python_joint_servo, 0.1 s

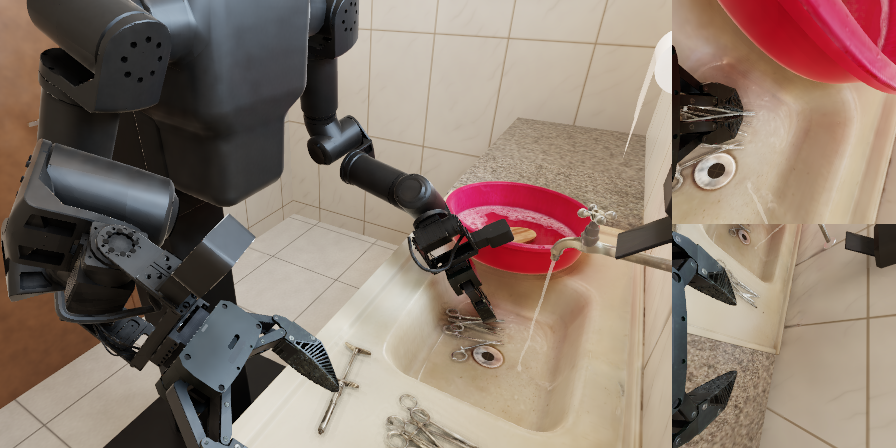R joints 19 -7 -28 -152 16 72 57, 372 -335 306, 77 22 -60, 25 -97 -2, 95. L joints 5 18 -13 -99 57 34 54, 418 264 22, 50 25 -83, 46 -89 1, 5. Camera 496 -549 675, -44 75 -49, 86 50 0
right.servo_j([0.339, -0.122, -0.486, -2.662, 0.284, 1.253, 0.999])
right.gripper.move(0.095)
left.servo_j([0.091, 0.313, -0.230, -1.727, 0.995, 0.586, 0.942])
left.gripper.move(0.005)

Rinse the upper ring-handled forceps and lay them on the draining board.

left.servo_j([0.091, 0.316, -0.236, -1.728, 0.992, 0.587, 0.945])
left.gripper.move(0.000)
